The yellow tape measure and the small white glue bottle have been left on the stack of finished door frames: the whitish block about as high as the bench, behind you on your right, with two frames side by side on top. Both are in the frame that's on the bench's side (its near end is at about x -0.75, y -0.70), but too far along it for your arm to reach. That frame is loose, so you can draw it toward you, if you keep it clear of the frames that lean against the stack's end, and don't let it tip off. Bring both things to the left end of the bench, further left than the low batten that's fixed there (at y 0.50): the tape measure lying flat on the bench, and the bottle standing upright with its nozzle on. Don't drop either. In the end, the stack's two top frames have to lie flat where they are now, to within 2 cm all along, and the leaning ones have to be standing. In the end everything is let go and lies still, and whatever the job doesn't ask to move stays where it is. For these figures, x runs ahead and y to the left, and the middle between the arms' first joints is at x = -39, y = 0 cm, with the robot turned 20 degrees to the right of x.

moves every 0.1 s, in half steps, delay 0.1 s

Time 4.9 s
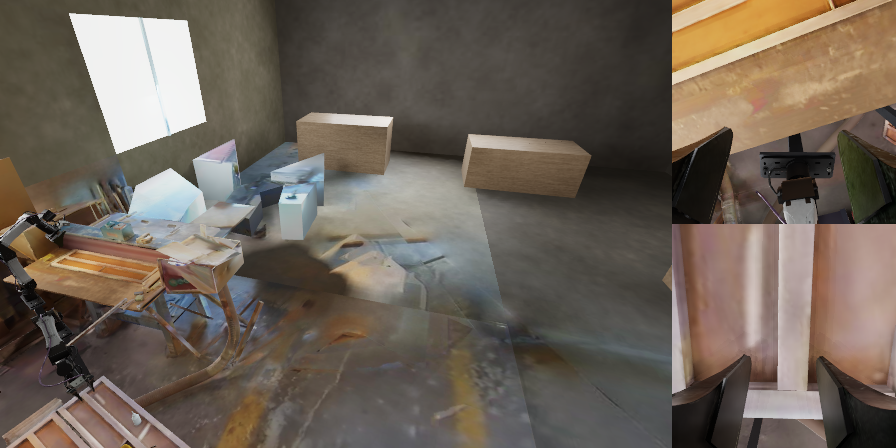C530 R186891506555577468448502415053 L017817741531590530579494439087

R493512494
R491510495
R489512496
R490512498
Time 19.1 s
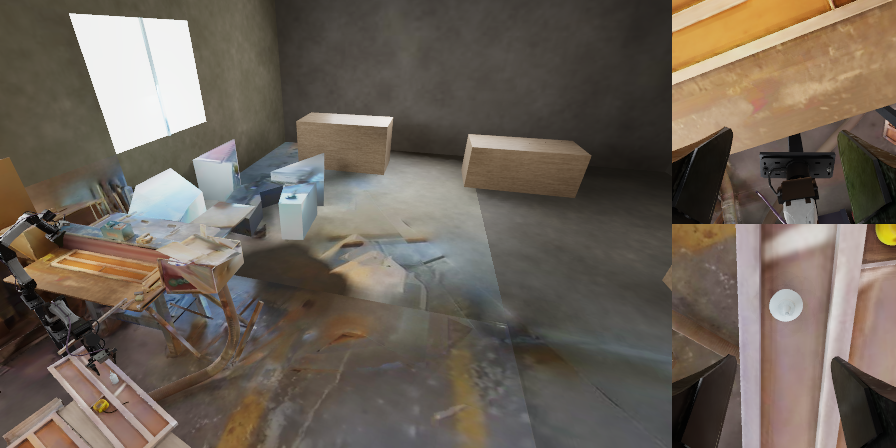C530 R200876533551580468445501416062 L017817741531590530579494439087

R534556478
R525566484
R522558485
R516542488
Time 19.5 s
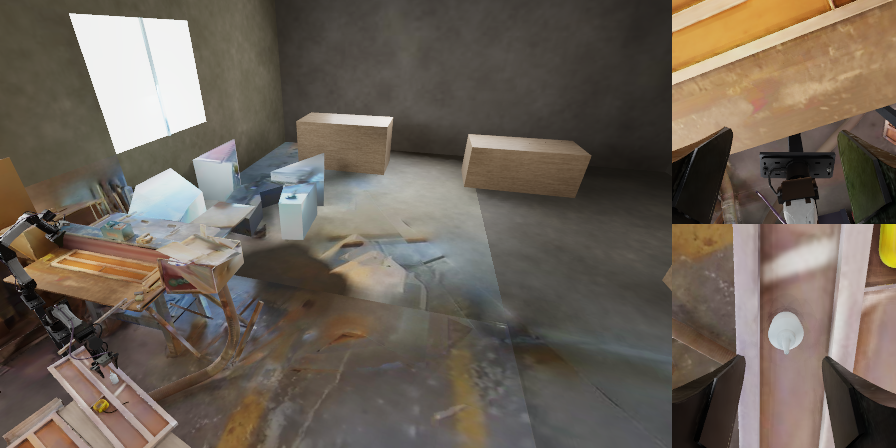C530 R205882530551580468445501416062 L017817741531590530579494439087

R514534491
R513534494
R513538494
R507542497
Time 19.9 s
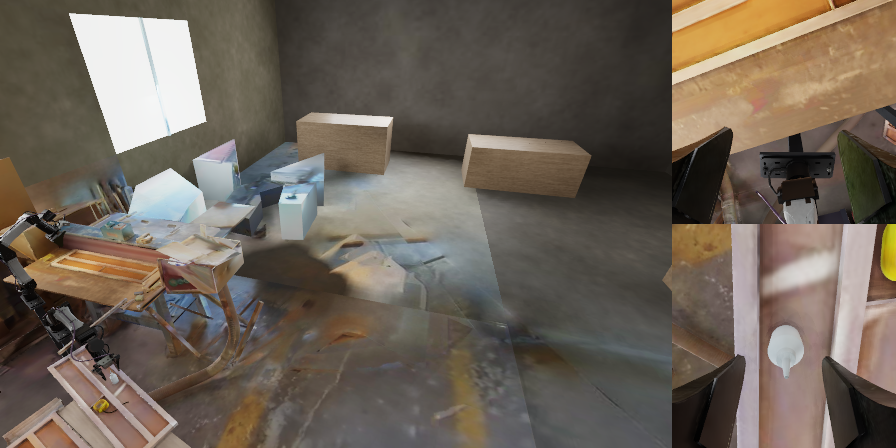C530 R207883529553578467445501416062 L017817741531590530579494439087

R503546496505500506500
R503546496505500506500
R504544498505500506500
R499542503505500506500
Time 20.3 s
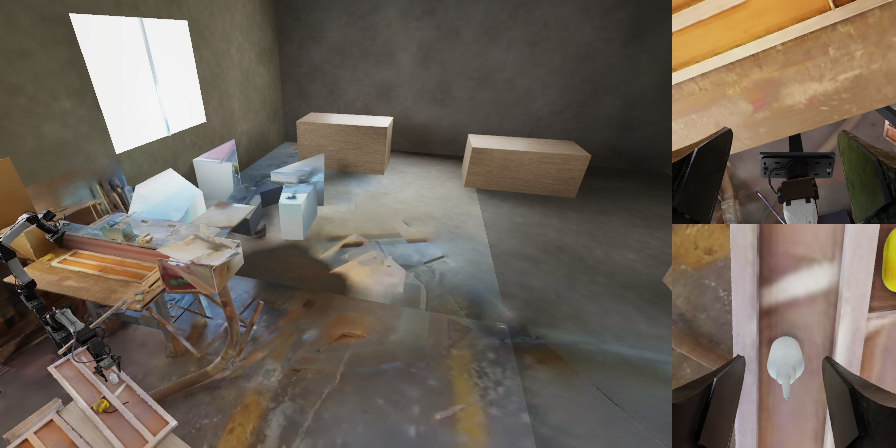C530 R209884527553578466445501416062 L017817741531590530579494439087

R495538504505500506500
R494536505505500506500
R494536505505500506500
R494536505505500506500
R494536505505500506500
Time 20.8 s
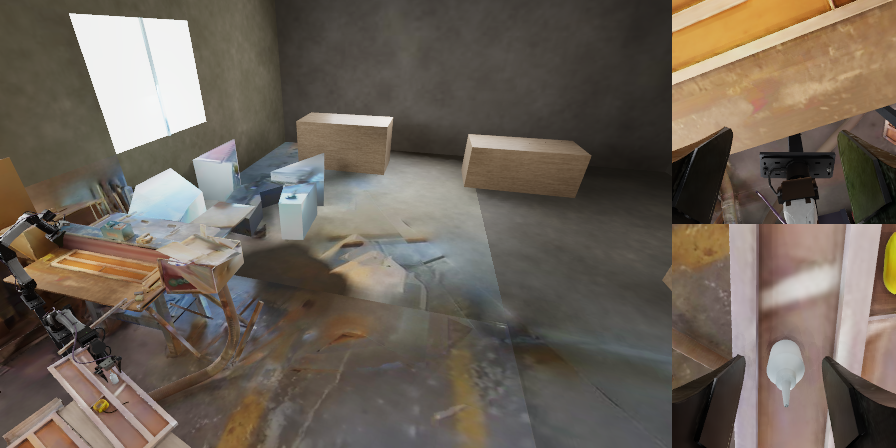C530 R209885527553578467445501416062 L017817741531590530579494439087

R495530504505500506500
R497514504
R501496502
hold
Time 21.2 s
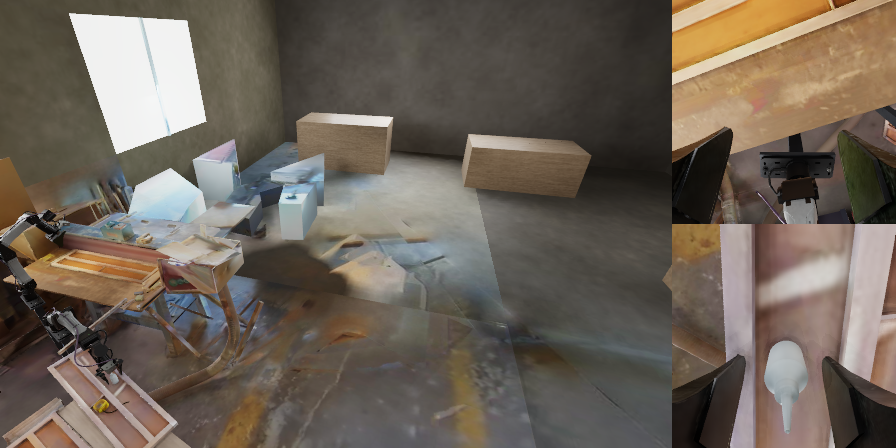C530 R208889528551580468445501416062 L017817741531590530579494439087

hold
hold
hold
R502496499499500498460
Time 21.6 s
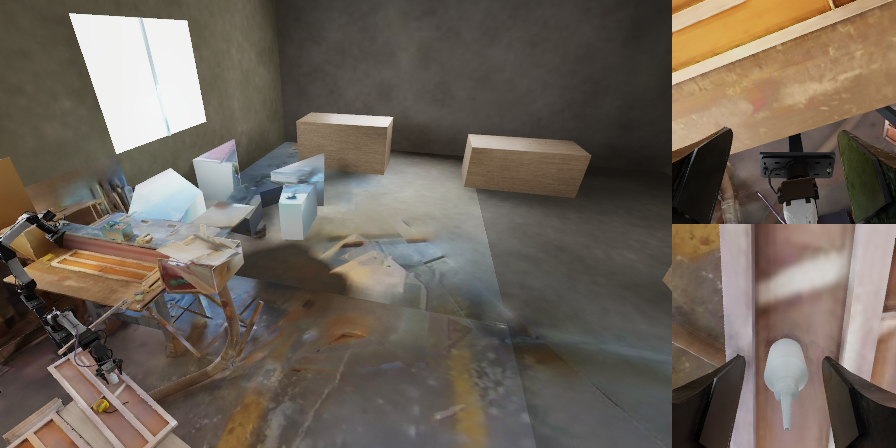C530 R208890528550581468445501416062 L017817741531590530579494439087

R502496499499500498460
R502496499499500498467
R502496499499500498484
R502498499499500498485
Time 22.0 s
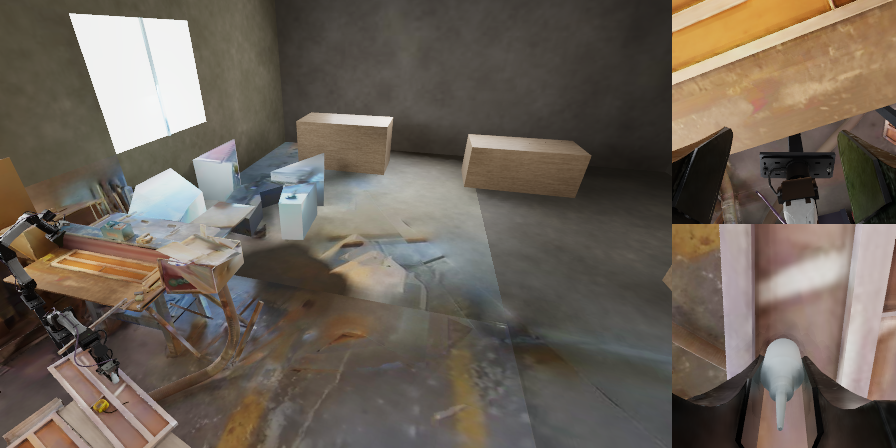C530 R208890528550581468445501416028 L017817741531590530579494439087

R502498499499500498485
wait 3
R502496499
hold
hold
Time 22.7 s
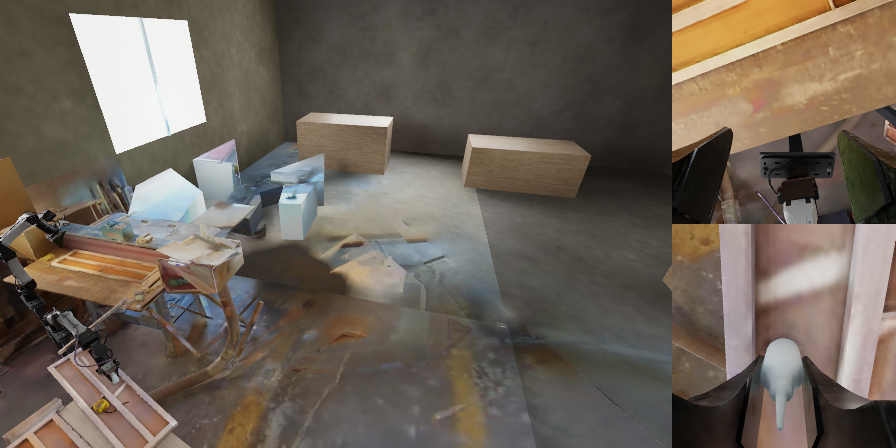C530 R208890528550580468445501416028 L017817741531590530579494439087

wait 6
R494460505
R486424509
R480404518
R475382527500496500490
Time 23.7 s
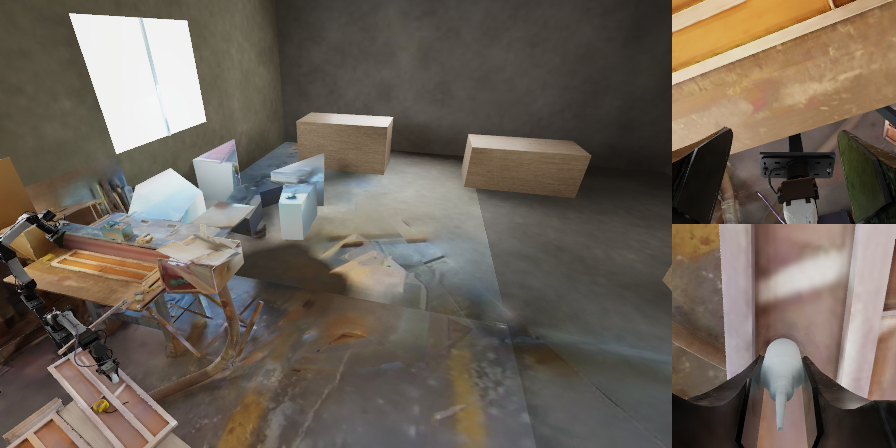C530 R207889529549581469445502417028 L017817741531590530579494439087

R471376542498492496490
R466384551498490496490
R462412569496484497490
R474428576495480494490
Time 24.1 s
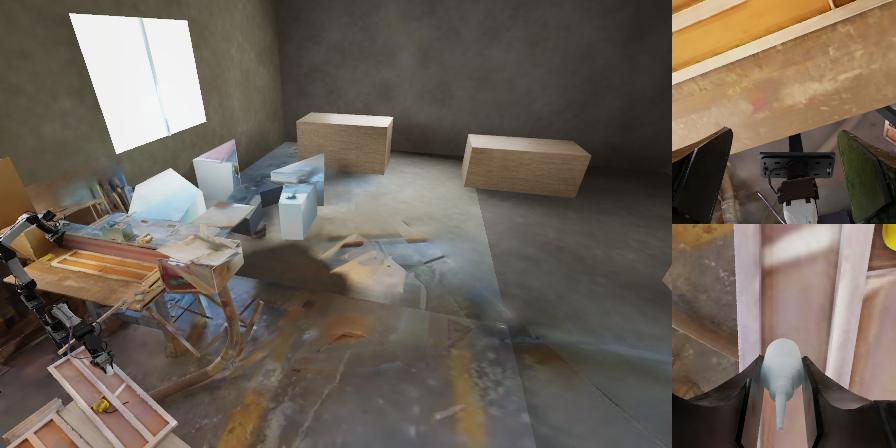C530 R199877535548583471446502416028 L017817741531590530579494439087

R480444584494476492490
R488446583492474488490
R490444578491474486490
R501442550491480485490
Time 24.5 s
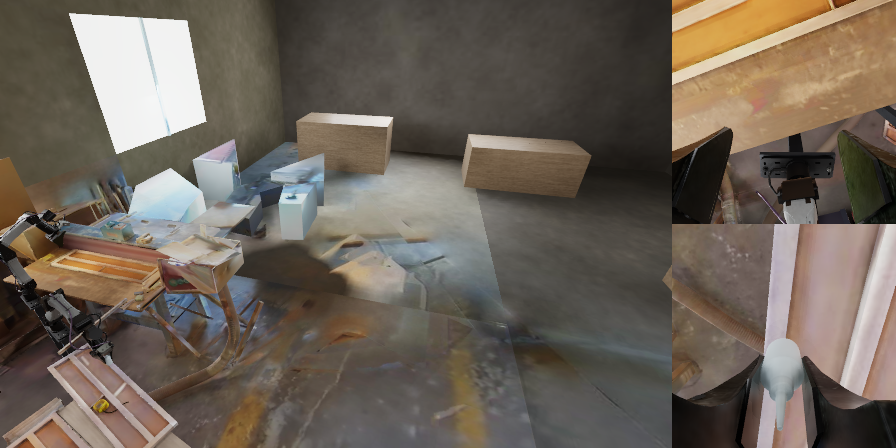C530 R191877550548585477454502411028 L017817741531590530579494439087

R501440550491478485490
R496444557491476485490
R482450575492472488490
R494450558492476488490
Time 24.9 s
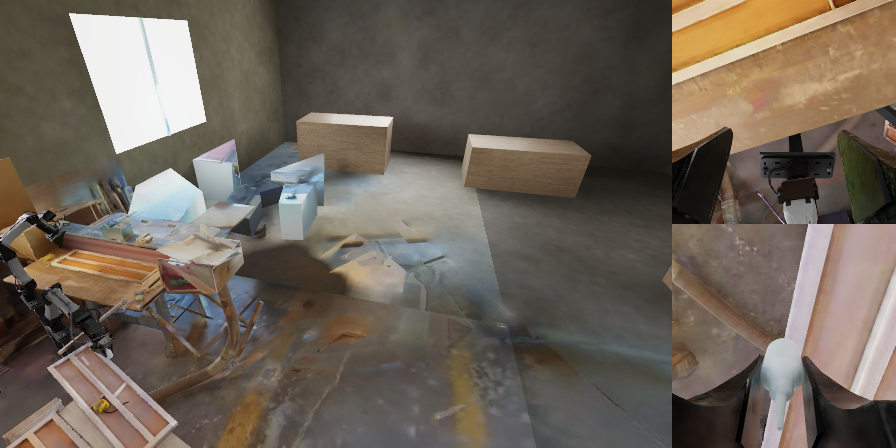C530 R186876559551584481462503408028 L017817741531590530579494439087

R498448558493474486490
R495452560494472487490
R480458576495470489490
R492456559495474489490
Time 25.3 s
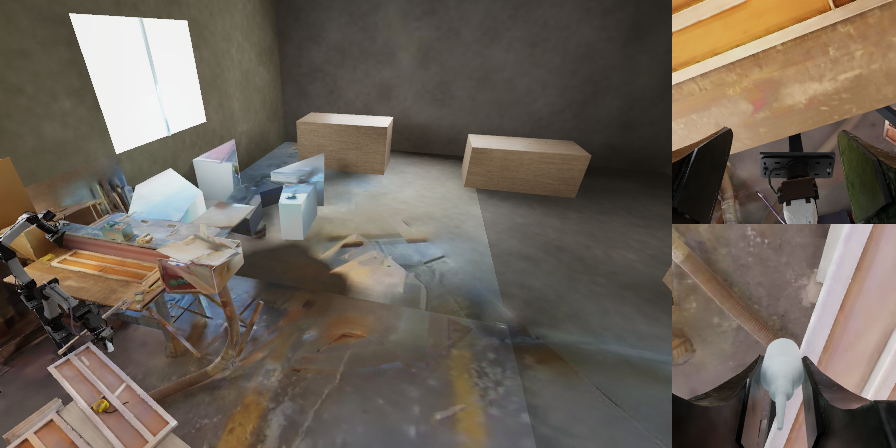C530 R182875569554583487472503404028 L017817741531590530579494439087

R493454561495472489490
R490456564495472489490
R477462579496468491490
R486462564496472491490
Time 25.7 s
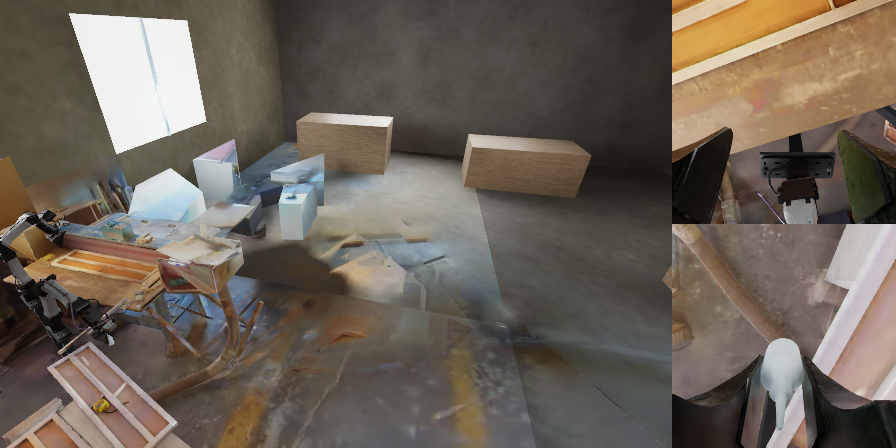C530 R177873580555583493483503402029 L017817741531590530579494439087

R489460562495472489490
R486464564495470489490
R476468580496466491490
R485466562498472490490
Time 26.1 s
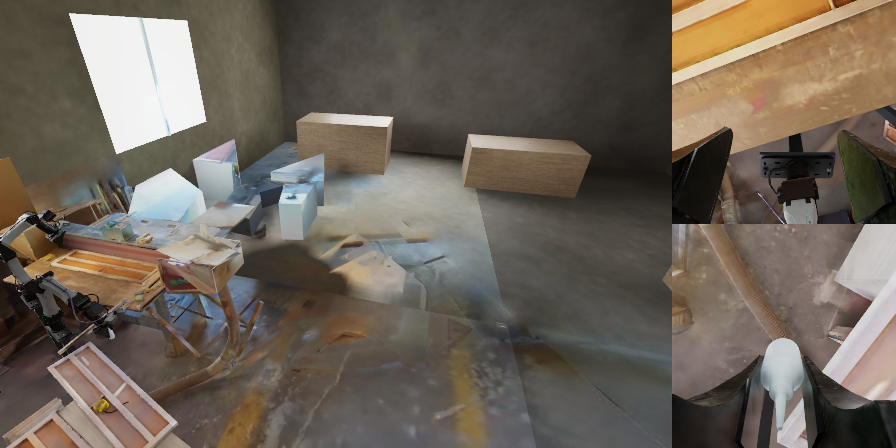C530 R172873590556583500495503400029 L017817741531590530579494439087

R487464561498472490490
R484466565498470490490
R475470583498464492490
R484470565498470492490
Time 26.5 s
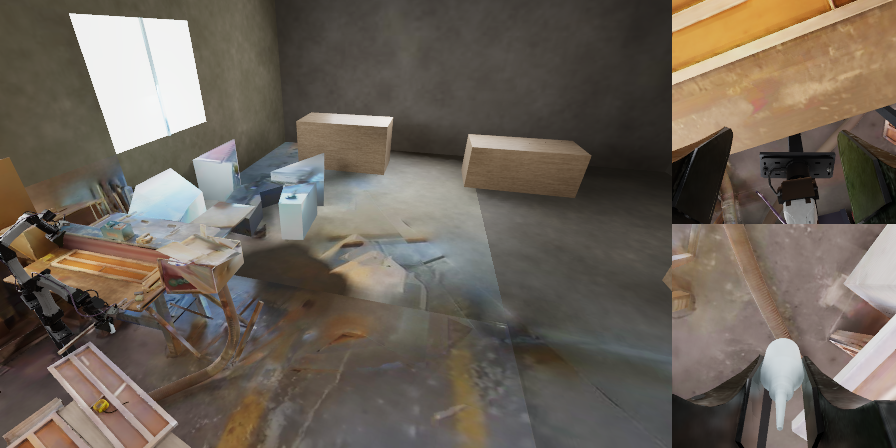C530 R168872601557582507508503400029 L017817741531590530579494439087

R481470564498472492490
R474474567499470494490
R466476582499466494490
R477474564499472494490
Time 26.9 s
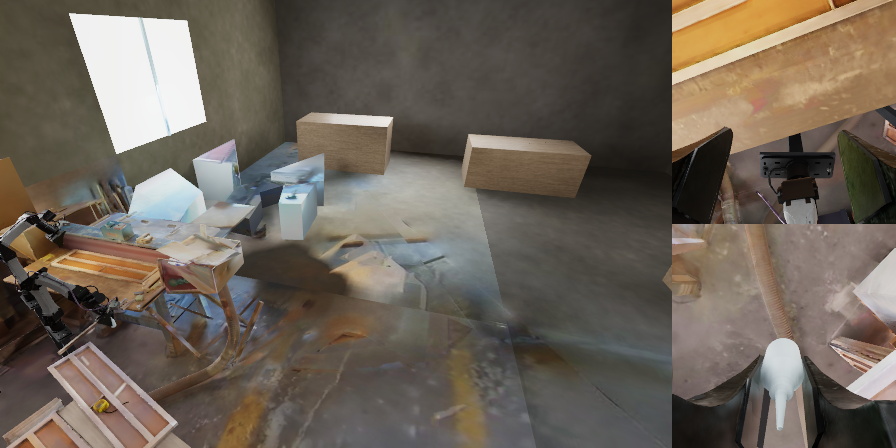C530 R163871611556581515522503402029 L017817741531590530579494439087

R476474562500472496490
R471476566498470496490
R458480581499466498490
R466480564499472498490
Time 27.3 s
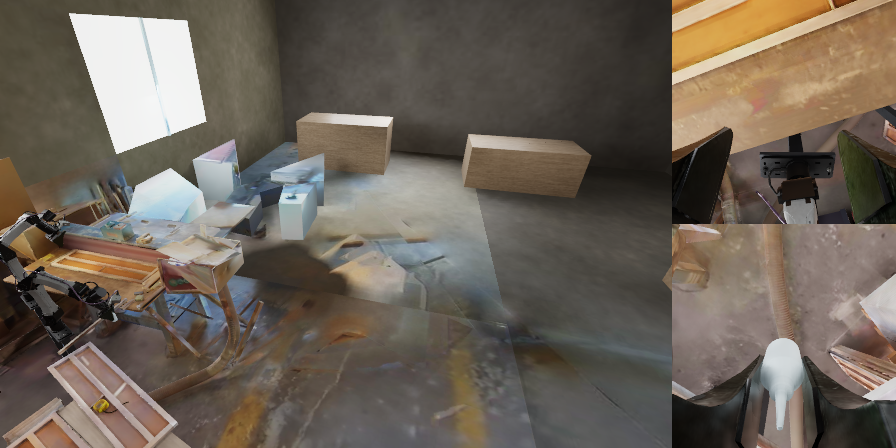C530 R159870622555580522535502406029 L017817741531590530579494439087

R463480562500474500490
R459484563500474500490
R449486579498468501490
R459484559498476501490
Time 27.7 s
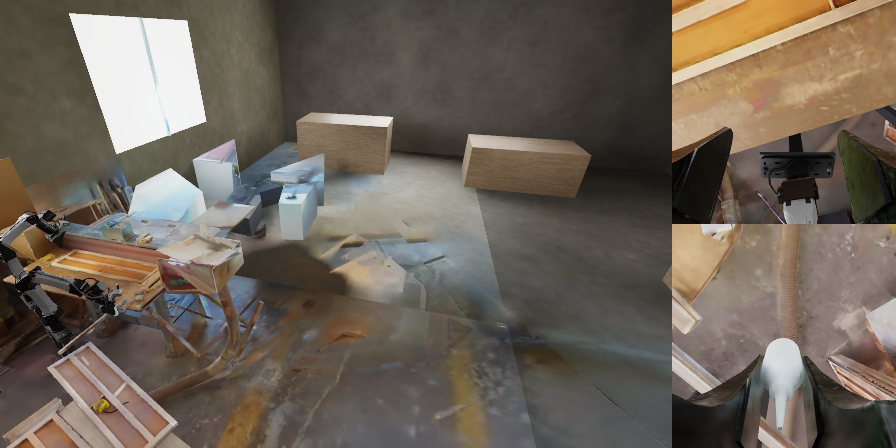C530 R154869632552580530547502412029 L017817741531590530579494439087

R462484555498476501490
R458486557498476501490
R448486573498472501490
R458484553498480501490
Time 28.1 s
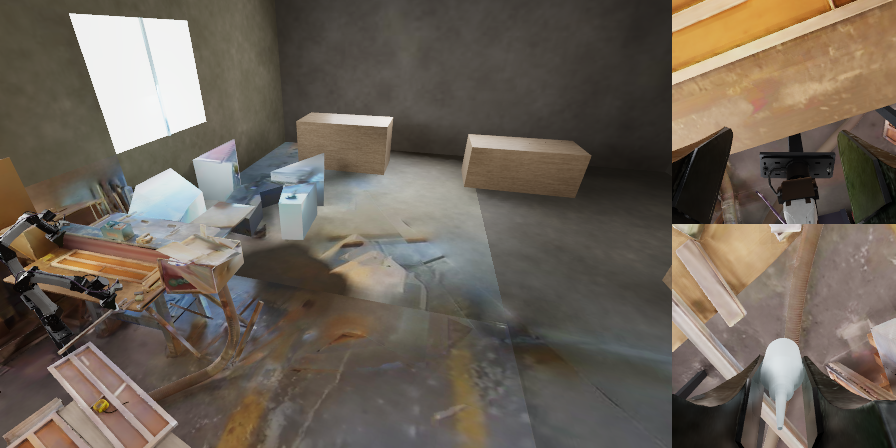C530 R149869643548579538560502420029 L017817741531590530579494439087

R461484549498484501490
R458486553498482501490
R448486568498478501490
R459486550498484501490
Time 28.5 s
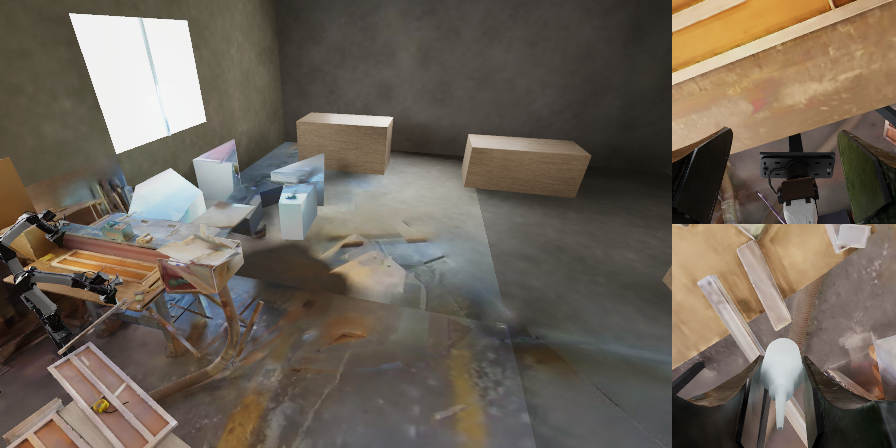C530 R142869654542579544569503428029 L017817741531590530579494439087

R462484546498486501490
R462484551497486499490
R454484566497482499490
R467482548497488499490
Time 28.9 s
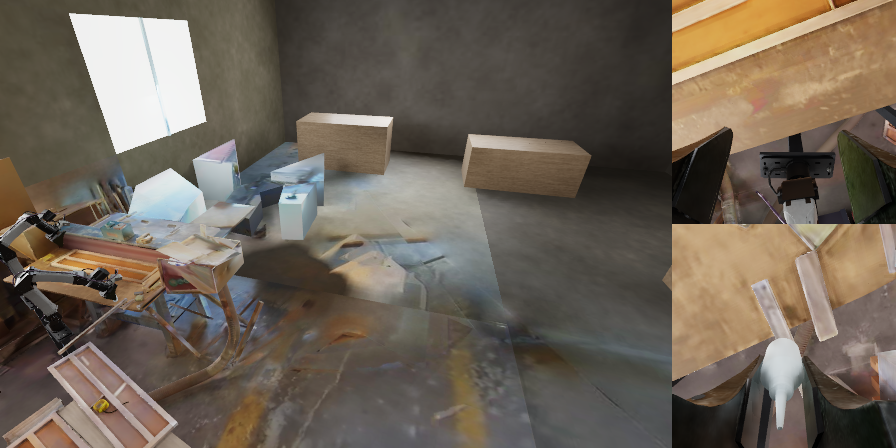C530 R135869663536580548577503436029 L017817741531590530579494439087

R474482548497490499490
R473480555497490499490
R463480572498484496490
R476480558499488498490
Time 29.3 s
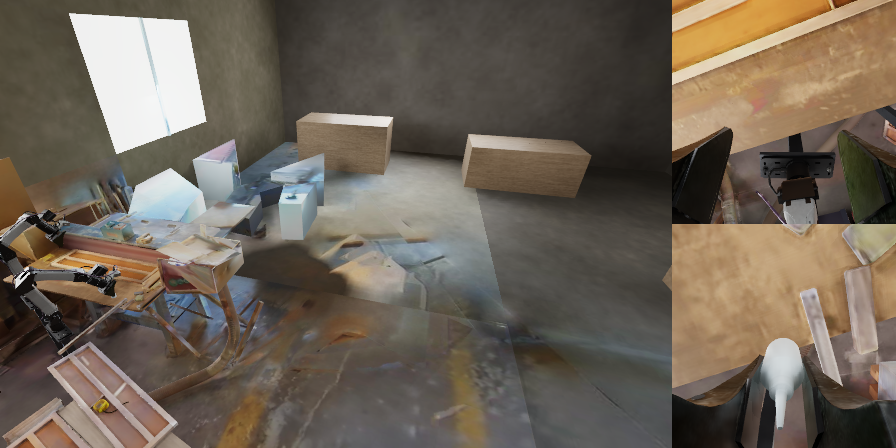C530 R128869672531580551583503444029 L017817741531590530579494439087

R480480556498492496490
R480478565500492496490
R469476581500488496490
R467482581500490496490
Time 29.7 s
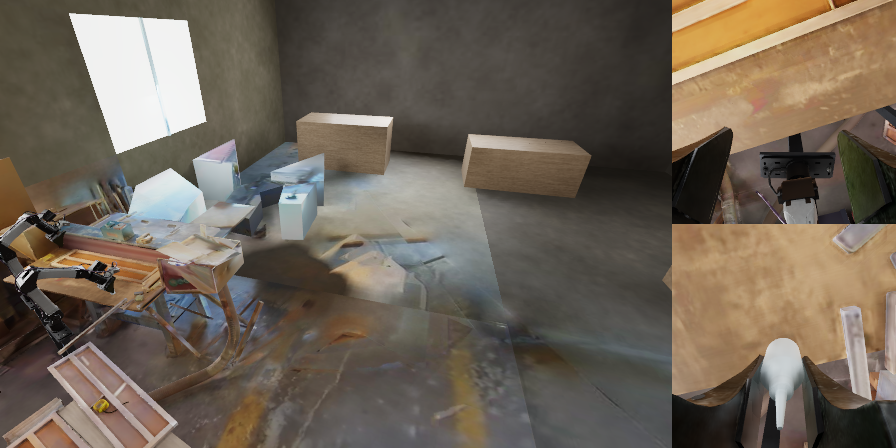C530 R121869680526581553587504451029 L017817741531590530579494439087

R475488578502492495490
R481504568502496495490
R488516563504498494490
R501508550504502494490
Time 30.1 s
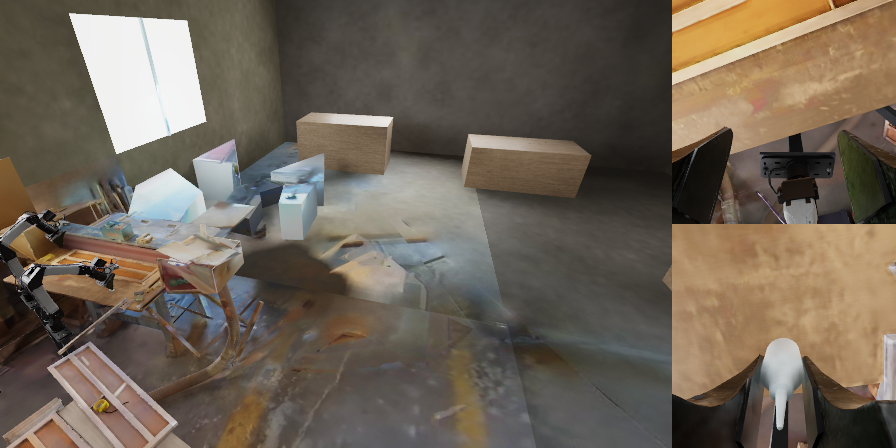C530 R114872689522582553590504457029 L017817741531590530579494439087

R507514539506504493490
R511520528506504493490
R509528524504504494490
R506526517
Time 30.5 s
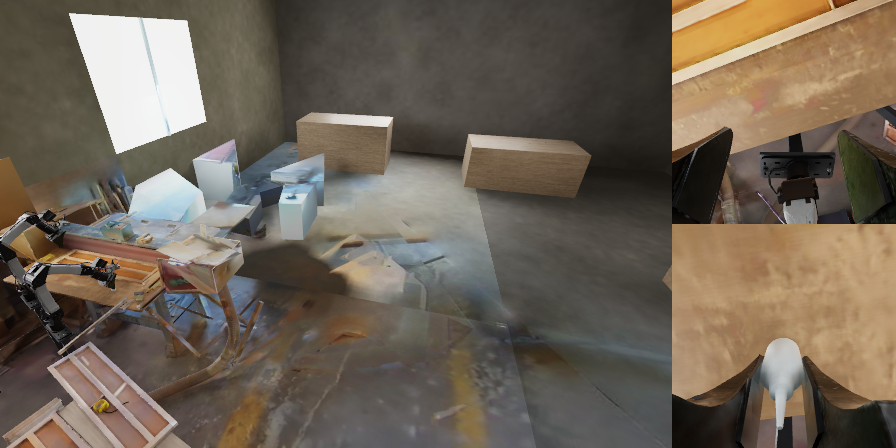C530 R114876693524580554590503456029 L017817741531590530579494439087

R507522514
R509516514
R507518510
R506520508
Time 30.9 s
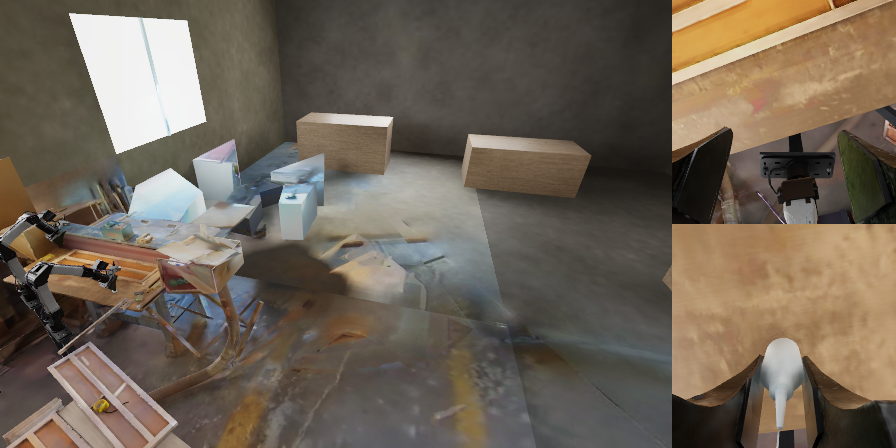C530 R114880693524580555589504455029 L017817741531590530579494439087

R506518508
R507518510
R507518510
R504514509
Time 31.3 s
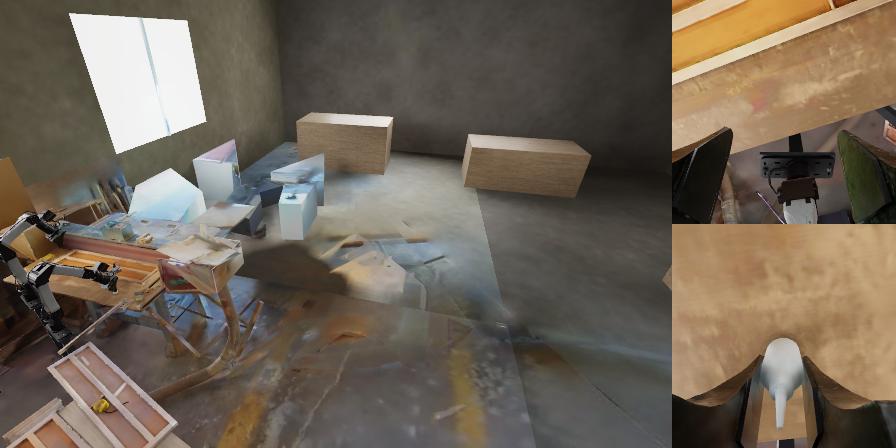C530 R114882693524580555589504455029 L017817741531590530579494439087

R504508509
R506504508
R504504505
R504504505
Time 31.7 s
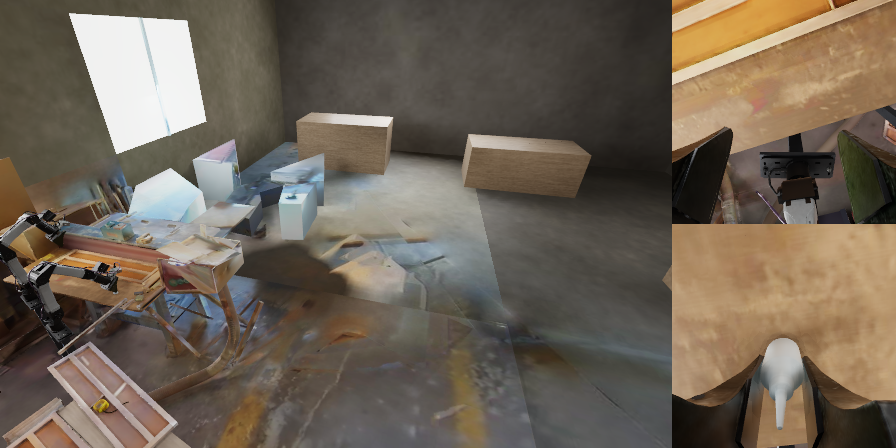C530 R114883694525580555589503455029 L017817741531590530579494439087

R504504505
R504504505
R504504505
R504504505
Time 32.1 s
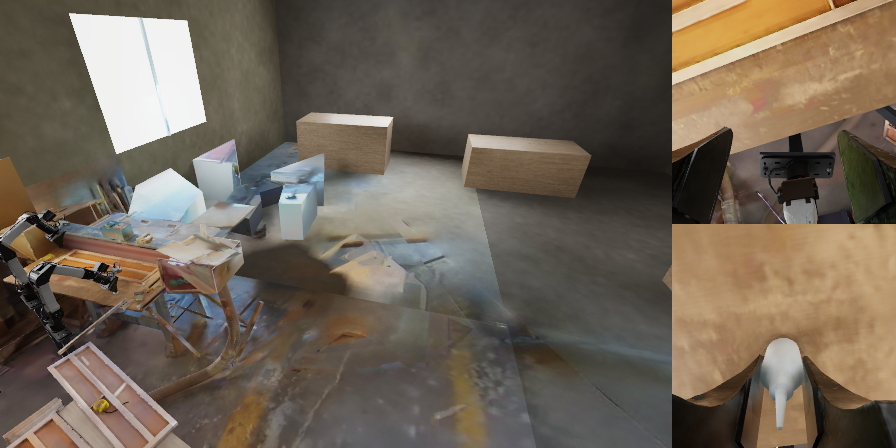C530 R114883694525580555589502455029 L017817741531590530579494439087

R504502503
hold
hold
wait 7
R502504499498500501540
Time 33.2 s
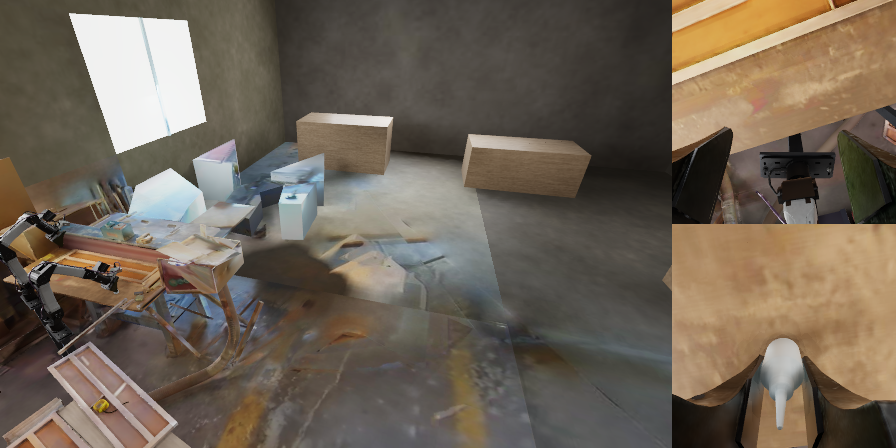C530 R115883695526580555589502455029 L017817741531590530579494439087

R502504499498500501540
R500500500498500501540
R501488502502500499521
R494460487504500498515
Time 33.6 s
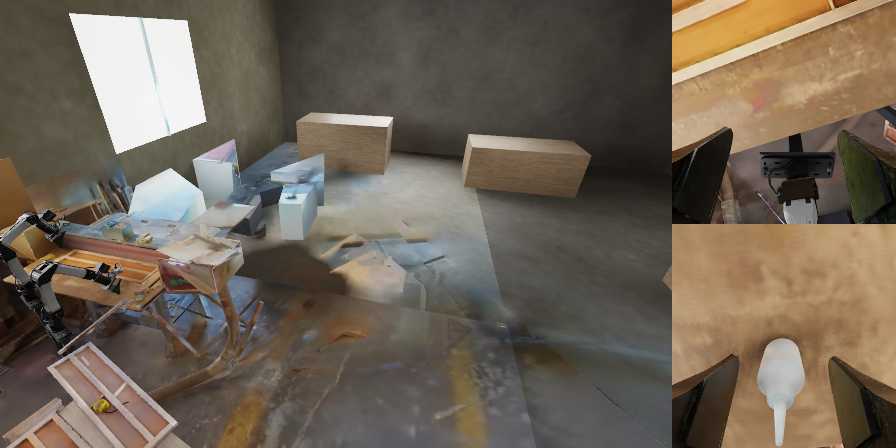C530 R115885694525581553589502455082 L017817741531590530579494439087

R486438471504498498505
R477414456
R481412445504500498500
R483428435
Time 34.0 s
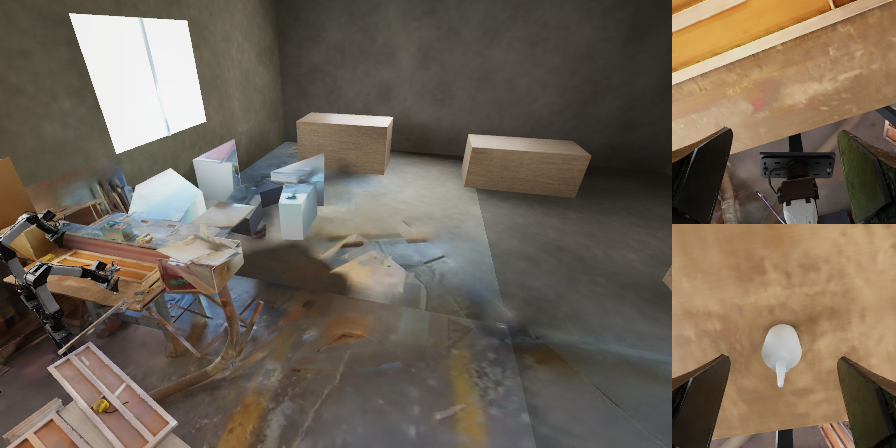C530 R113875691527578557589502455087 L017817741531590530579494439087

R500456425495506503500
R517472417493508503500
R536484412495510503500
R541494412495510504500
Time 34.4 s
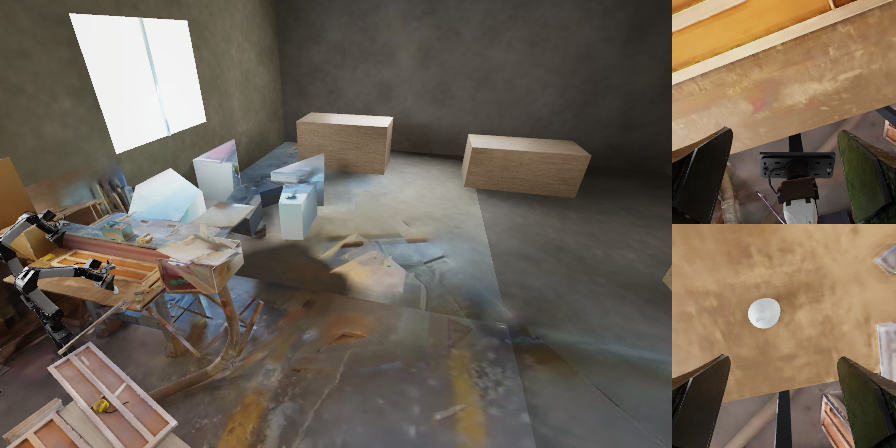C530 R118867682532577555586501448087 L017817741531590530579494439087

R542504414497508504500
R518506439
R517504441500500504500
R523500441502502504500
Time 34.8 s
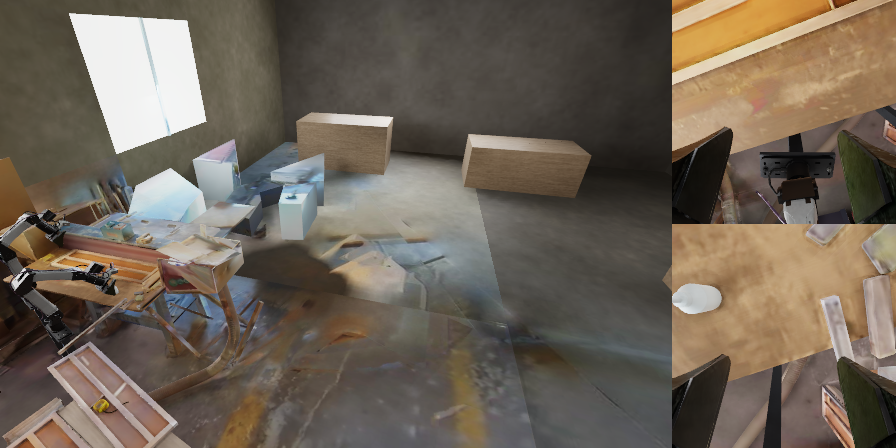C530 R126867673537578551581500442087 L017817741531590530579494439087

R535498428504506503500
R518500445
R512500446503502501500
R516500440504504500500
